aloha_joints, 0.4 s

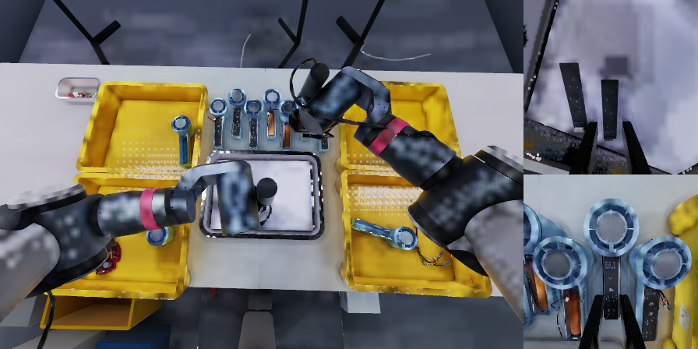R joints -60 -30 44 -67 -34 65 -46, 469 -140 44, 31 1 -95, 1 -100 0, 19. L joints -49 27 -66 -100 31 87 -22, 203 37 19, 0 1 -100, 54 -84 0, 29. Camera 137 -11 622, 28 1 -96, 3 -100 0
[-0.852, 0.466, -1.157, -1.752, 0.546, 1.514, -0.378, 0.64, -1.048, -0.526, 0.767, -1.164, -0.585, 1.135, -0.802, 0.42]

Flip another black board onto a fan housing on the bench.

[-0.851, 0.460, -1.156, -1.734, 0.551, 1.505, -0.369, 0.00, -1.045, -0.526, 0.767, -1.172, -0.579, 1.130, -0.802, 0.75]
